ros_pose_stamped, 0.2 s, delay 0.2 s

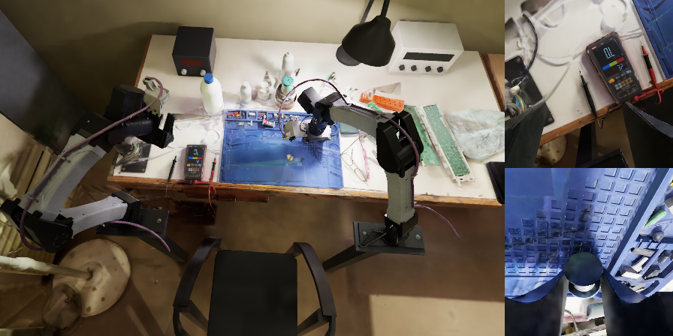R 356 -205 22, 13 2 -99, 97 22 13, 31. L 224 324 212, 61 -28 -74, -42 -91 0, 75. Camera -238 25 984, 42 2 -91, 6 -100 1
right_pose: {position: {x: 0.3562, y: -0.2054, z: 0.0219}, orientation: {x: 0.623, y: 0.780, z: 0.049, w: 0.042}}
right_gripper: {position: 0.0315}
left_pose: {position: {x: 0.2237, y: 0.3245, z: 0.2117}, orientation: {x: 0.911, y: -0.203, z: 0.351, w: 0.078}}
left_gripper: {position: 0.0749}

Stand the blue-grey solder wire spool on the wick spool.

right_pose: {position: {x: 0.3562, y: -0.2070, z: 0.0577}, orientation: {x: 0.624, y: 0.779, z: 0.047, w: 0.039}}
right_gripper: {position: 0.0109}
left_pose: {position: {x: 0.2238, y: 0.3243, z: 0.2120}, orientation: {x: 0.911, y: -0.203, z: 0.351, w: 0.078}}
left_gripper: {position: 0.0748}
